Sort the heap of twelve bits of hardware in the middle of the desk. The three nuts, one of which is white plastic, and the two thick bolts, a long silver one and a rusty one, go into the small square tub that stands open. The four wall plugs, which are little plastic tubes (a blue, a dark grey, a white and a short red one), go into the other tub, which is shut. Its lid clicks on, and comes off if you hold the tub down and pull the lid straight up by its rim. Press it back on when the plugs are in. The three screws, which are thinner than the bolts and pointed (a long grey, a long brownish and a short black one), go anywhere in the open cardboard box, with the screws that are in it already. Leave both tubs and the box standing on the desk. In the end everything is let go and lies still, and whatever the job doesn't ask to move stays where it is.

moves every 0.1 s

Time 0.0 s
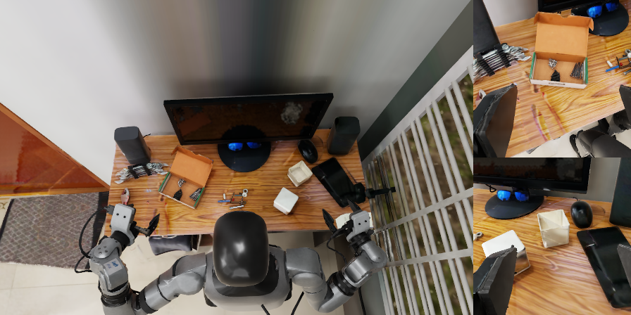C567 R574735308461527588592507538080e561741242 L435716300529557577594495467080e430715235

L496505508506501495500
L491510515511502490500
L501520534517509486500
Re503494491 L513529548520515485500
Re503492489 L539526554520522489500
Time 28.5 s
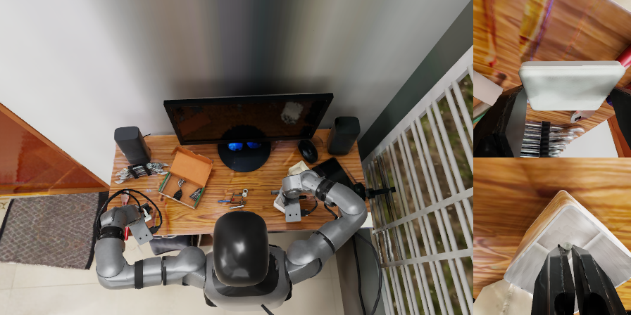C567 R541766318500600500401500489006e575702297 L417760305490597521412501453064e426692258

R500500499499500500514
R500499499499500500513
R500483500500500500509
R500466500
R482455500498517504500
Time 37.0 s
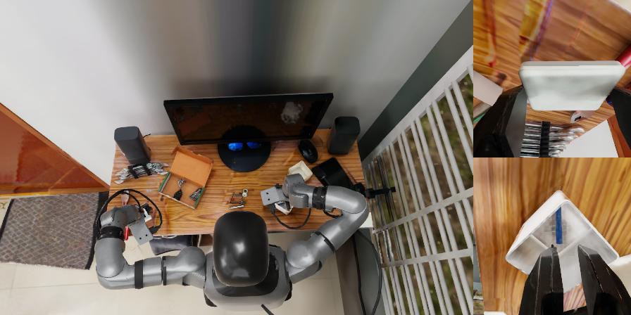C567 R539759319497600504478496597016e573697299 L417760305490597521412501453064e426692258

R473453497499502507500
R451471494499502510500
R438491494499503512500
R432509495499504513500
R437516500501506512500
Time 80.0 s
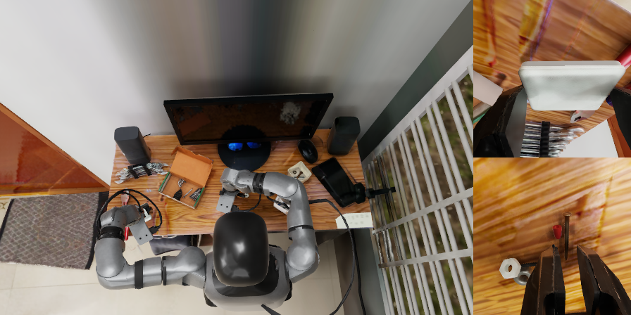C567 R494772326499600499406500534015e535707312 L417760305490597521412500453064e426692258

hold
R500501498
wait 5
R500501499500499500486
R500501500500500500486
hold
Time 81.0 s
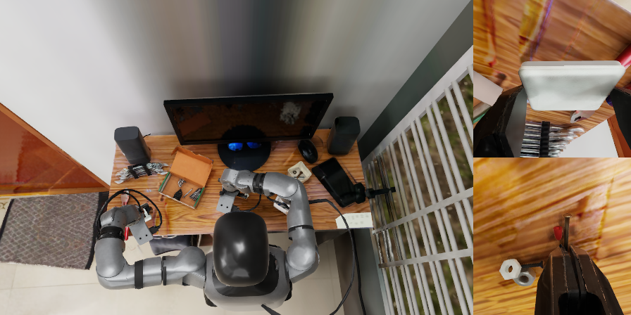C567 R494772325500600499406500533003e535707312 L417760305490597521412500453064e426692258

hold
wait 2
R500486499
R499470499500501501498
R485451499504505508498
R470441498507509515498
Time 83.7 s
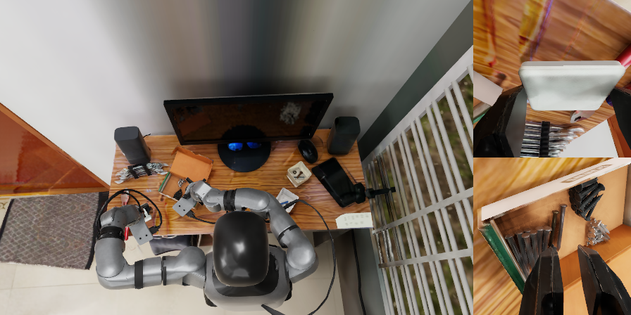C567 R456766328463589527430454554017e516713304 L417760305490597521412500453064e426692258

R508470495
R526464488495490491500
R541467480490481484500
R556491479487472477500
R561514476485468474500
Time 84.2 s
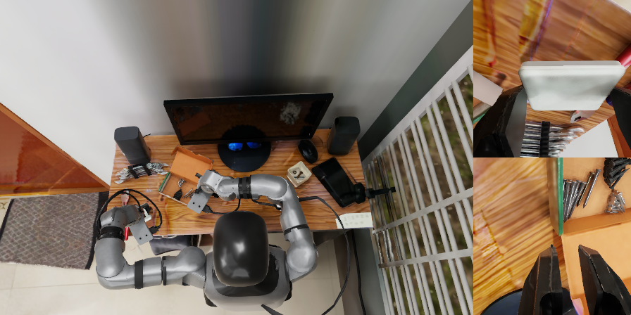C567 R473755326478596515412474539017e527703310 L417760305490597521412500453064e426692258

R562526481487471476500
R559526484488475479500
R545519489492484487500
R532513492496491493500
R517506496498497498500
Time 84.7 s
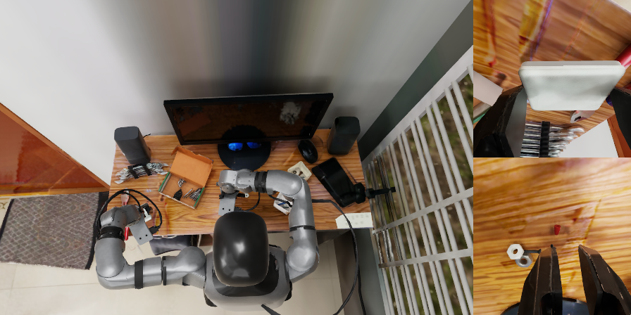C567 R494764322500600500401500514017e537703312 L417760305490597521412500453064e426692258

R506502497
hold
hold
hold
hold
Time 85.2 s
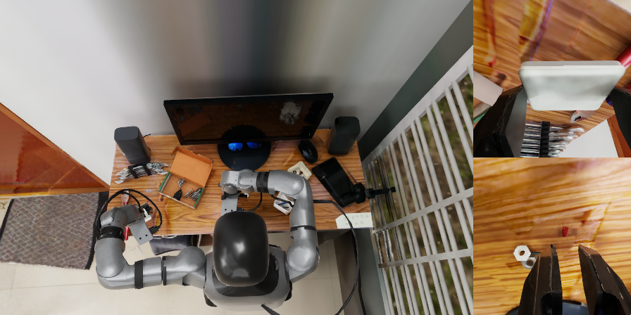C567 R495764321500600499401500514017e538703312 L417760305490597521412500453064e426692258

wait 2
R499506499
R499514498
R500518499
R501518501
R501514502
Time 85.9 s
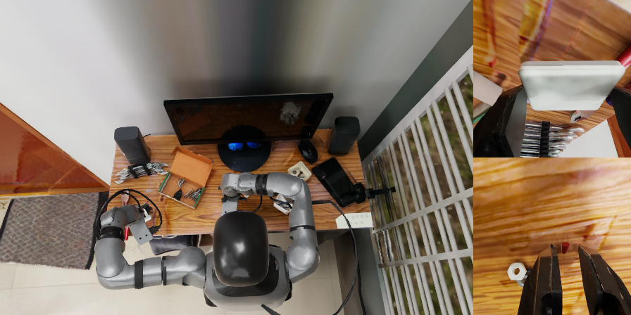C567 R495770320499600498401499514017e538706312 L417760305490597521412500453064e426692258

R501511502
R501506501
R501503501
hold
hold
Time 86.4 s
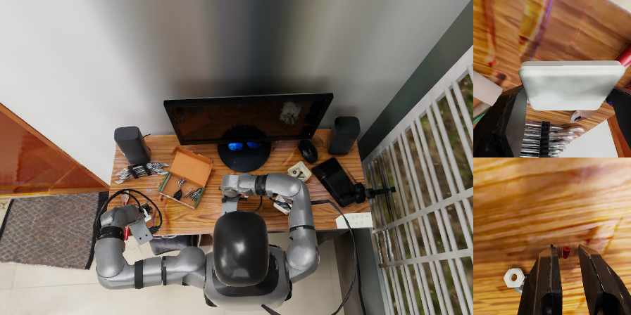C567 R495772320499600498401499514017e537708312 L417760305490597521412500453064e426692258

R501501500501499499483
R501501500501499499483
R500501500500500499495
hold
hold
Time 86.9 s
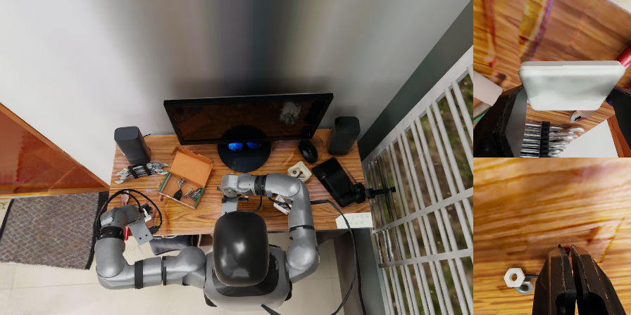C567 R495772320500600498401500513005e537707312 L417760305490597521412500453064e426692258

hold
R502485500501502500496
R504469500501505500496
R513450497500521501496
R520440494499536501496
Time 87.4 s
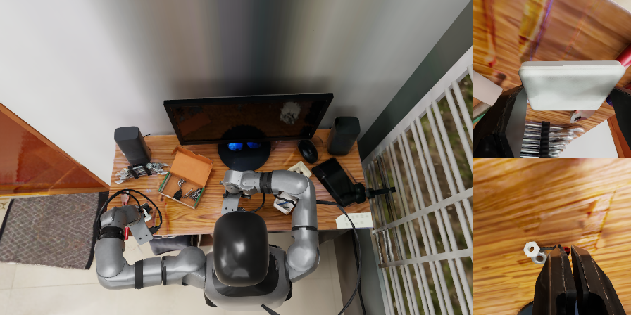C567 R498760322500600501404500529005e543702312 L417760305490597521412500453064e426692258

R538452492498547501496
R549469489498550501496
R560487489499551500496
R562496489499551500496
R564501490500546500496
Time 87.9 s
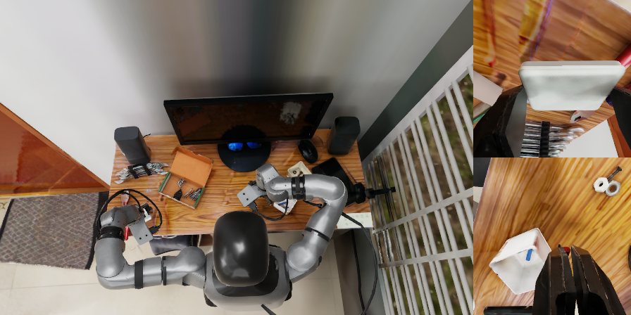C567 R524750320500600499453501588005e562695306 L417760305490597521412500453064e426692258

R565502492500540500496
R546508494501523500496
R527514497501508501496
R509520499
R504523501
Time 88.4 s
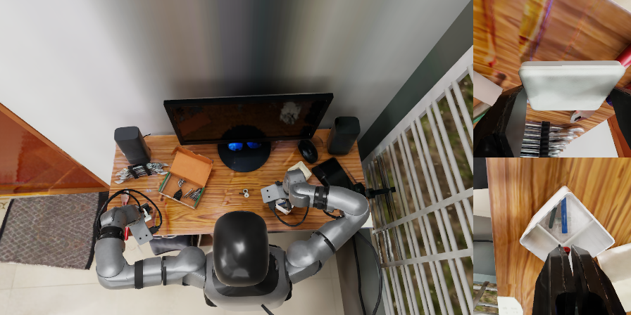C567 R540756317499600498479502598005e574697297 L417760305490597521412500453064e426692258

R501525502
R501525502
R502520502
R502515502
R502507502
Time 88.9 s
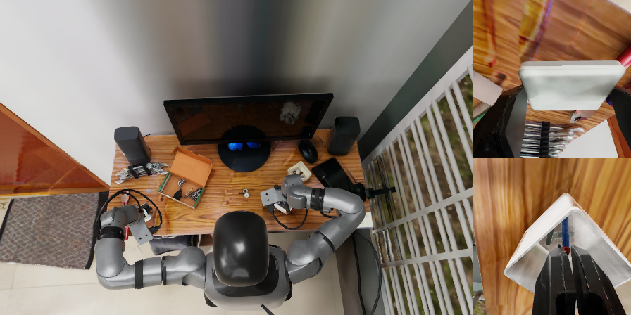C567 R540765318499600499479501598005e574702298 L417760305490597521412500453064e426692258

R501503501
hold
hold
hold
hold
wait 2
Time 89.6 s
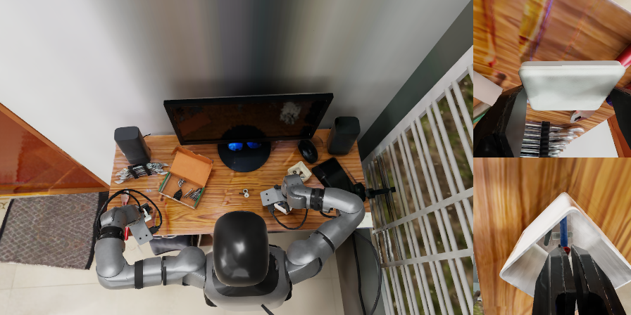C567 R540766318499600499479501598005e574703298 L417760305490597521412500453064e426692258

hold
R501500499499500500518
R500500499499500500518
R500484500500498500512
R500469500500496500500
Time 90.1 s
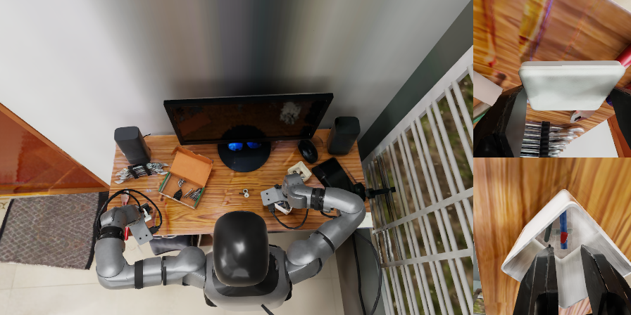C567 R540763319500600500478500598021e574701298 L417760305490597521412500453064e426692258

R491458501500476500500
R482456501499459500500
R472473504499447500500
R466491505498445499500
R463504507499445499500
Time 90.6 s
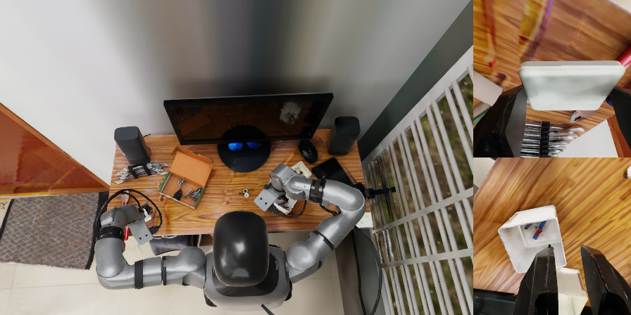C567 R529750320499600498423500564021e570694301 L417760305490597521412500453064e426692258

R465506510501446499500
R467512511501447500500
R467516511501446500500
R469521511501450500500
R471524511501454500500
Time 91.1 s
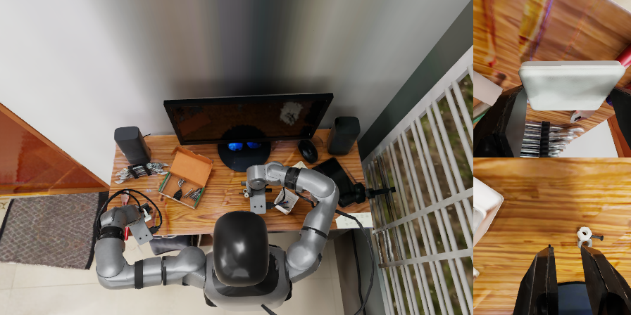C567 R512758323499600498401499487021e555700310 L417760305490597521412500453064e426692258

R479521510501470500500
R485518509500483499500
R493509506500494499500
R497504503
R500499502
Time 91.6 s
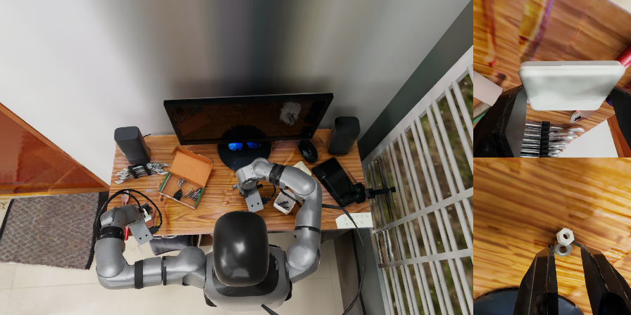C567 R507765325501600499406500465021e546704312 L417760305490597521412500453064e426692258

hold
R499498500
R498498500
R498498500
R499498500
R498498500
R498498500
R499498500
R498498499
R498498500
R499498500
R498505499500501501506
R498512498500500501506
R498516499
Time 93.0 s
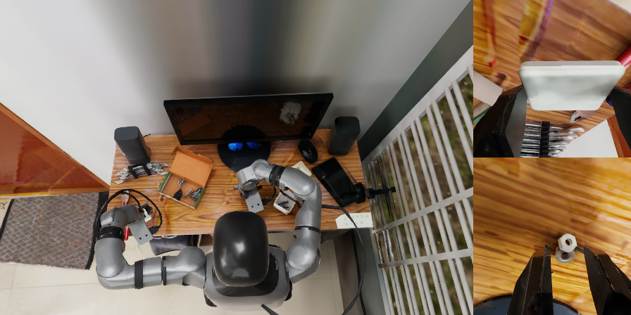C567 R507768325501600499406500465026e546706312 L417760305490597521412500453064e426692258

R498515500
R499511502
R499508502
R499503501
hold
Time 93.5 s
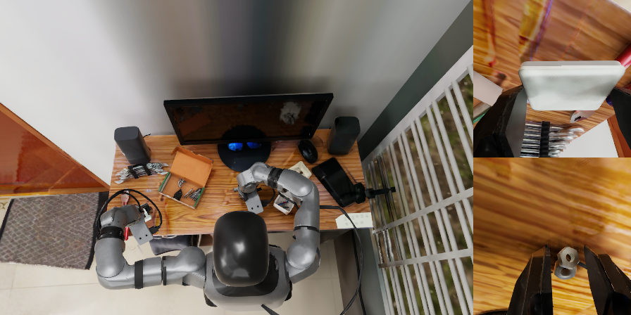C567 R507772325501600499407500465026e545709312 L417760305490597521412500453064e426692258

hold
hold
hold
hold
hold
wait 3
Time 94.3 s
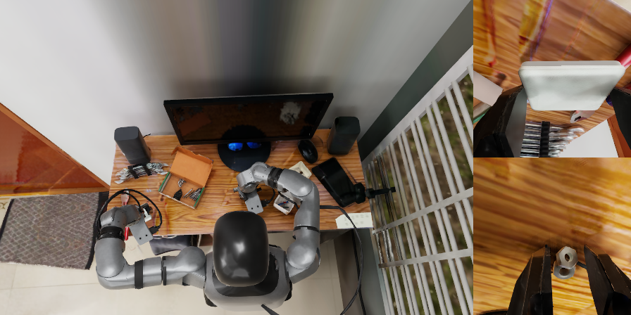C567 R507772325500600499406500465026e545708312 L417760305490597521412500453064e426692258

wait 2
R500500500500500500474
R500500500500500500474
R500500500500500500485
R500500500500500500485
R500500500500500500485
R502483501500503500490
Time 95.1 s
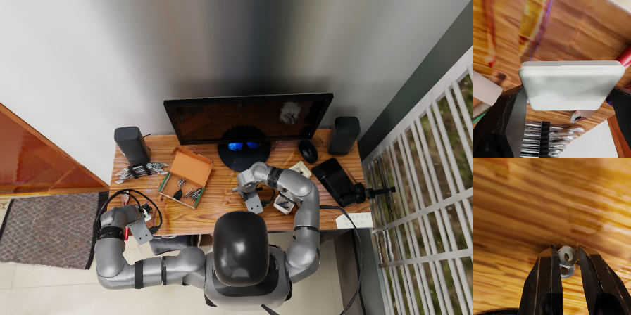C567 R507771325500600499406500466017e546707311 L417760305490597521412500453064e426692258

R503466502500506500490
R514448504499523501490
R523440505499539501490
R540456510498551501490
R548475512498553502490
